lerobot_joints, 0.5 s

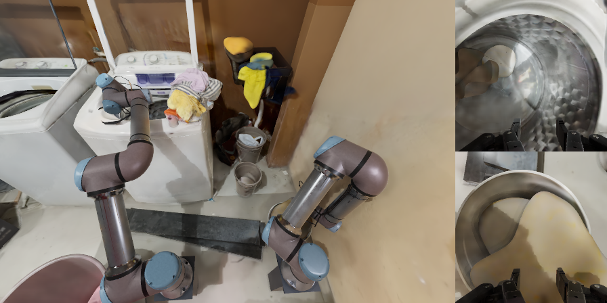R joints 43 -47 139 -182 -89 50, 354 -458 277, 0 0 -100, 100 -10 0, 49. L joints 104 -42 33 -102 -112 130, 849 528 775, 41 -29 -87, 76 -42 50, 49. Camera -122 58 1420, 68 -4 -73, -5 -100 1
{"right_j1.pos": 43.2, "right_j2.pos": -47.3, "right_j3.pos": 139.2, "right_j4.pos": -181.6, "right_j5.pos": -89.4, "right_j6.pos": 49.6, "right_grip.pos": 56, "left_j1.pos": 104.1, "left_j2.pos": -41.9, "left_j3.pos": 33.0, "left_j4.pos": -102.1, "left_j5.pos": -112.2, "left_j6.pos": 130.3, "left_grip.pos": 56}

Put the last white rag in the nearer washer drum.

{"right_j1.pos": 43.2, "right_j2.pos": -47.3, "right_j3.pos": 139.2, "right_j4.pos": -181.6, "right_j5.pos": -89.4, "right_j6.pos": 49.6, "right_grip.pos": 57, "left_j1.pos": 107.6, "left_j2.pos": -54.2, "left_j3.pos": 38.7, "left_j4.pos": -105.4, "left_j5.pos": -120.7, "left_j6.pos": 123.0, "left_grip.pos": 57}
